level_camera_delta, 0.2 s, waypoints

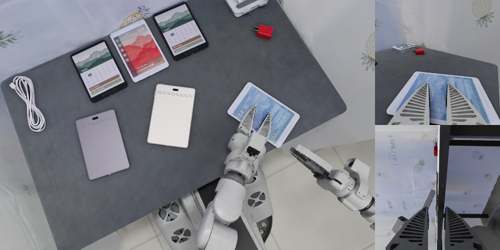R 346 771 74, -77 0 64, 0 100 0, 39. L 230 752 189, 43 39 82, 89 0 -46, 39. Base. Camera 774, 0 98 20, 100 0 0

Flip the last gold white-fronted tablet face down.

R500500500500500500501 L508500485500500500501 B500500500
